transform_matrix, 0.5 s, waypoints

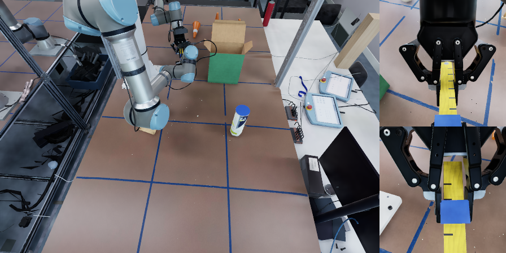R 302 -3 132, -21 62 -76, 94 33 0, 23. L 285 51 164, 18 -52 -83, -95 -33 0, 30. Camera 421 -1128 995, -4 57 -82, 100 7 0
right matrix: -0.250 0.945 -0.213 0.302 0.716 0.328 0.617 -0.003 0.652 0.001 -0.758 0.132; gripper: 0.023
left matrix: 0.274 -0.945 0.177 0.285 -0.788 -0.326 -0.522 0.051 0.551 0.003 -0.834 0.164; gripper: 0.030

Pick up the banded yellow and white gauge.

right matrix: -0.248 0.944 -0.215 0.302 0.715 0.329 0.618 -0.003 0.654 -0.001 -0.756 0.132; gripper: 0.000
left matrix: 0.189 -0.946 0.262 0.280 -0.512 -0.323 -0.796 0.066 0.838 0.016 -0.545 0.169; gripper: 0.041
